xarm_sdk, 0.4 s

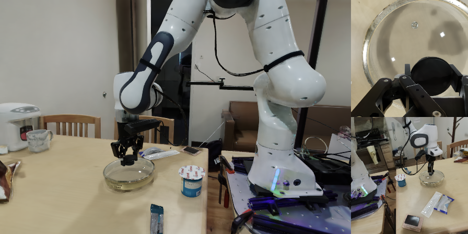R 531 -10 79, -1 0 -100, 50 87 0, 55. Camera 252 618 420, 14 -96 -23, -99 -15 2
arm.set_servo_cartesian([530.6, -10.0, 79.2, -179.9, -0.4, 150.2])
arm.set_gripper_position(533)

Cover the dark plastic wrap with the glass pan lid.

arm.set_servo_cartesian([532.4, -10.0, 81.9, -180.0, -0.2, 150.2])
arm.set_gripper_position(141)
